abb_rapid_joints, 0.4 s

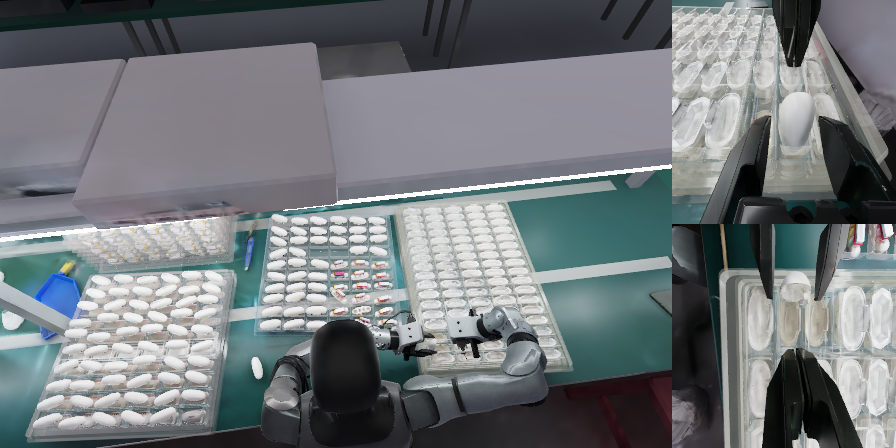R joints -45 -112 74 8 42 -37 62, 162 -295 132, 2 43 -90, 100 -6 0, 0. L joints -63 2 -72 16 -41 15 -16, 165 -237 107, -10 -95 -30, -99 10 1, 35. Camera -89 20 1079, 57 -3 -82, -9 -100 -3
T_ROB_R: MoveAbsJ [-44.5,-111.6,74.1,8.2,42.5,-37.5,61.7], vmax, fine, tool0;
T_ROB_R: g_MoveTo 0.0;
T_ROB_L: MoveAbsJ [-62.7,2.4,-72.1,15.7,-41.4,15.2,-15.8], vmax, fine, tool0;
T_ROB_L: g_MoveTo 35.2;

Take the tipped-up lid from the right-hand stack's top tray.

T_ROB_L: MoveAbsJ [-62.5,2.4,-72.2,15.2,-41.5,15.4,-15.0], vmax, fine, tool0;
T_ROB_L: g_MoveTo 18.3;
